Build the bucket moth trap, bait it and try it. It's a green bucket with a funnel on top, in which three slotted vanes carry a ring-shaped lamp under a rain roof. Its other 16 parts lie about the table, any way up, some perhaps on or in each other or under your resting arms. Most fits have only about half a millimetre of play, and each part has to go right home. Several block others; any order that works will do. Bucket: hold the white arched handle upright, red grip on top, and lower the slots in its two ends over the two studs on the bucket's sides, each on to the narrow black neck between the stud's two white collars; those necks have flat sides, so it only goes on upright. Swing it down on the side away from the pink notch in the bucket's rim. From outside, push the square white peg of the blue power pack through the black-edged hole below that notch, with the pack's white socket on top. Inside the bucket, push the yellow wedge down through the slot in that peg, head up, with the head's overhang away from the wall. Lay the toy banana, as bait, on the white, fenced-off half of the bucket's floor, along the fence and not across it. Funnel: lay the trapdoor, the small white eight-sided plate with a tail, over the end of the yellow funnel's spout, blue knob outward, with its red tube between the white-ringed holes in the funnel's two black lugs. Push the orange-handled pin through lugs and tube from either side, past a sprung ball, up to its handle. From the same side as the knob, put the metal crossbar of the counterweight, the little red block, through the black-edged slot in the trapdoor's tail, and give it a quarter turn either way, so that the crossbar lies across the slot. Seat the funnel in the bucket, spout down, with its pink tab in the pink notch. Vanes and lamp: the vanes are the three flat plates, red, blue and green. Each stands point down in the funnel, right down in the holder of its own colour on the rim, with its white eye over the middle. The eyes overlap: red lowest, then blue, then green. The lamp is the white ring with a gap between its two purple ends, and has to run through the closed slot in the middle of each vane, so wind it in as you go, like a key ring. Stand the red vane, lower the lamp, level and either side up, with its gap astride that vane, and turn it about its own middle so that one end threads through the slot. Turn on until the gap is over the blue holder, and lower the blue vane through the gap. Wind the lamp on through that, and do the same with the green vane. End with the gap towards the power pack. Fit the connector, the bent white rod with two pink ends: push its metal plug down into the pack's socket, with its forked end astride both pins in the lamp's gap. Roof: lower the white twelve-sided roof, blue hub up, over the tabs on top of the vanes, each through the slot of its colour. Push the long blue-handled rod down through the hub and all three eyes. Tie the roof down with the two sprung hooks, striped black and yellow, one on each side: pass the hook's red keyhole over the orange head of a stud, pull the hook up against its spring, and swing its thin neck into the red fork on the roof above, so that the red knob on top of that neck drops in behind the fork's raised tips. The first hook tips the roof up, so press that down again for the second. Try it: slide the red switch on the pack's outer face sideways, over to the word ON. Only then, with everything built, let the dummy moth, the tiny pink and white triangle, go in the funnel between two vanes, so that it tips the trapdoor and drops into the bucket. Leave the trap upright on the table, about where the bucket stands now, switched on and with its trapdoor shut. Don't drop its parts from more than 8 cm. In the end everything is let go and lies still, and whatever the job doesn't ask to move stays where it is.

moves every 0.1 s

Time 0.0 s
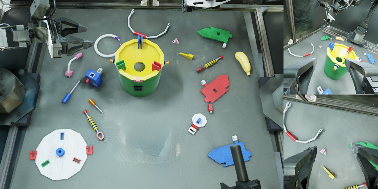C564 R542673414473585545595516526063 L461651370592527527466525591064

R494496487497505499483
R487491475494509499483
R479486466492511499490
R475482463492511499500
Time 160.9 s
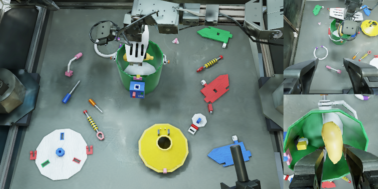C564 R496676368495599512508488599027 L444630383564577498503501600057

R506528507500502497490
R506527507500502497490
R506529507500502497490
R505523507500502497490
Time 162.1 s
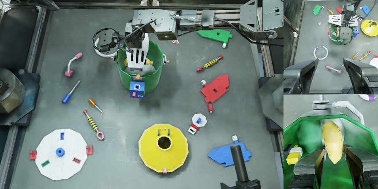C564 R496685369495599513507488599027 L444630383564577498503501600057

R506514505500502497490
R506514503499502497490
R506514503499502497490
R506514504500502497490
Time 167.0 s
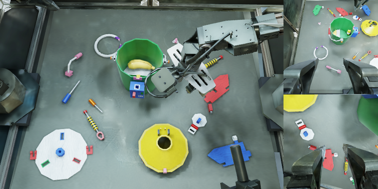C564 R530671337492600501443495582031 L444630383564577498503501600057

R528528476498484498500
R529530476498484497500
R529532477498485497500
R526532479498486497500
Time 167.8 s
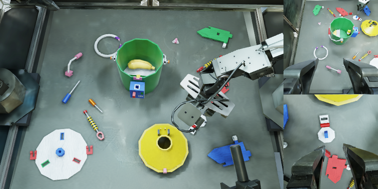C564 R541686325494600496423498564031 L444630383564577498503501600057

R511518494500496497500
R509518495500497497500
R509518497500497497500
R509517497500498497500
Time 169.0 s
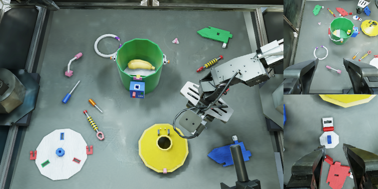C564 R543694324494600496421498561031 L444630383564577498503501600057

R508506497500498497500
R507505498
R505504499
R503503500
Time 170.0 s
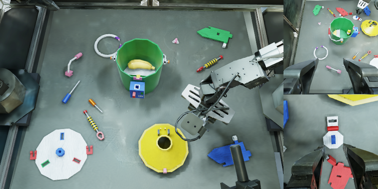C564 R545696323497600496420500560031 L444630383564577498503501600057

R499513499
R499509499
R499507499
R499507499
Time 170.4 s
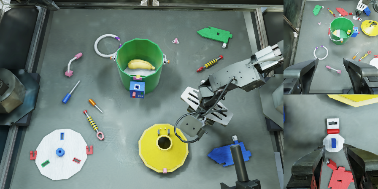C564 R544699323497600496420500560031 L444630383564577498503501600057

R499508499
R499508500
R499507500
R499506499
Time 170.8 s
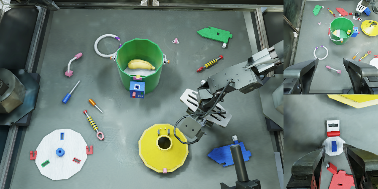C564 R544702323497600495420500560031 L444630383564577498503501600057

R499504499
hold
hold
hold
hold
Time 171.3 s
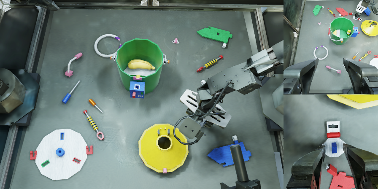C564 R544703323497600495420500560031 L444630383564577498503501600057

R500499500500500501469
R500500500500501501469
R500499501500500500483
R499498500500500501493
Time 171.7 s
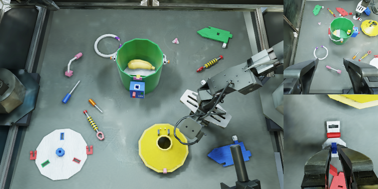C564 R544703323497600495420500560008 L444630383564577498503501600057

R499499500500500501493
R500499500500500500493
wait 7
R498486500500501500493
R498472499500502500493
R494466498500509500493
R489466495500516500493
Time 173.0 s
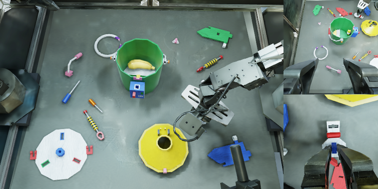C564 R544695322497600496425501566008 L444630383564577498503501600057

R487472494500520500493
R486476493500520500493
R486481493500520500493
R486482493499521500493
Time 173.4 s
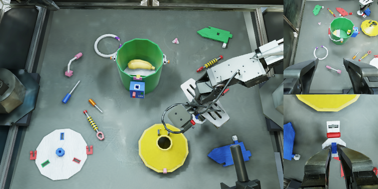C564 R540687320497600497444501583008 L444630383564577498503501600057

R486484493499521500493
R487486493499522499493
R487487492500522499493
R487488492500521499493
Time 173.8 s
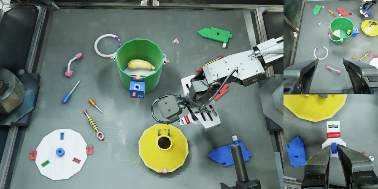C564 R536682318497600497470502595008 L444630383564577498503501600057

R487487492500520499493
R487487492500521499493
R488487492500521499493
R488487493500521500493
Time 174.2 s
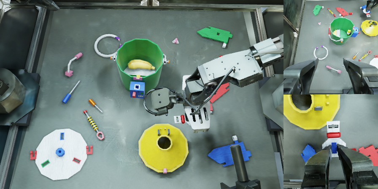C564 R534678316498600497493503600008 L444630383564577498503501600057

R488488493500521500493
R487489493500521500493
R488490493500521500493
R488491493500521499493
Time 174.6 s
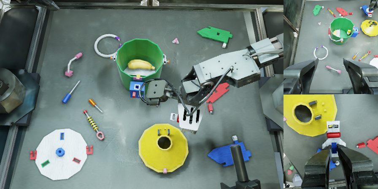C564 R530673313498600497524503597008 L444630383564577498503501600057

R488492493500521500493
R488493494500521500493
R488494493501520500493
R487494493500521500493
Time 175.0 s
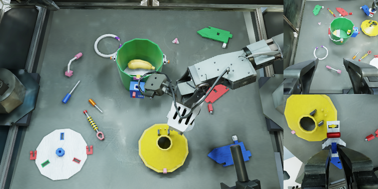C564 R527671311498600498550503587008 L444630383564577498503501600057

R488496492500521500493
R488497493500521500493
R488497493500521500493
R488498493501521500493
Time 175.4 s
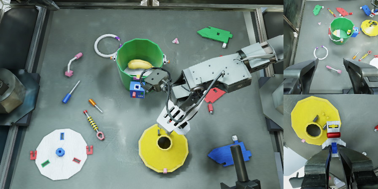C564 R524671309498600498569503572008 L444630383564577498503501600057

R487498494501521500493
R487498493501520501493
R488499494501521501493
R488499493500521500493
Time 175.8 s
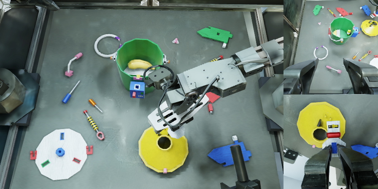C564 R520670306498600499588502548008 L444630383564577498503501600057

R488499494500521500493
R487499494500521501493
R488501494501521501493
R488502493501521501493
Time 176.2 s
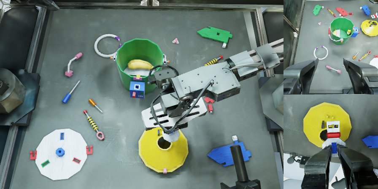C564 R517671304498600499598502522008 L444630383564577498503501600057

R490509494501519500493
R491512495501516500493
R492510497500511501493
R494510499500505501493
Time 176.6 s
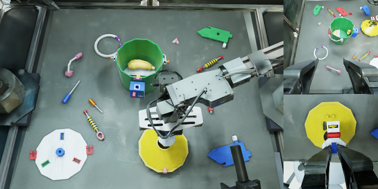C564 R515674302499600499600501504008 L444630383564577498503501600057

R496510500
R497510501
R499511501
R500508502501501500493
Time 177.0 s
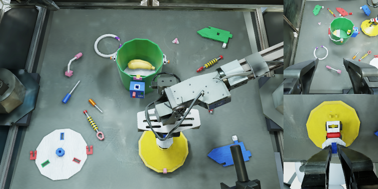C564 R514677302497600499600503503008 L444630383564577498503501600057

R501509501
R501510502
R501510502
R501507501
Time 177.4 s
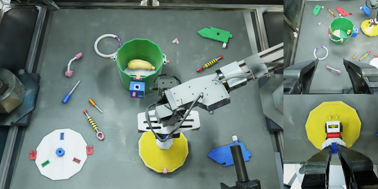C564 R514679302497600499600503503008 L444630383564577498503501600057

R501505501
R500503502
R500503502
R501503502
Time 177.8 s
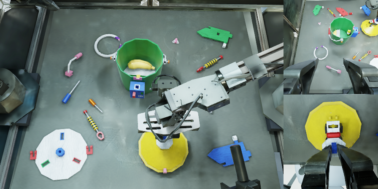C564 R514679302497600499600503503008 L444630383564577498503501600057

hold
R500502502
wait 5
R500502501
R500503501
R500503501
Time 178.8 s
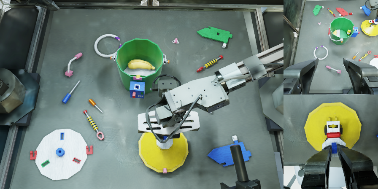C564 R514680302498600500600502503008 L444630383564577498503501600057

R500503501
R500502500
R500502500
hold
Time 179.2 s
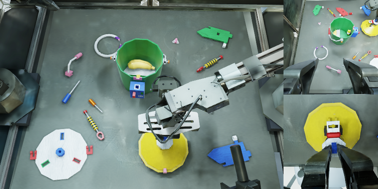C564 R514681302498600500600502503008 L444630383564577498503501600057

R500501501
hold
R499501501
R500502501
R499502501
R500502500
R499501500
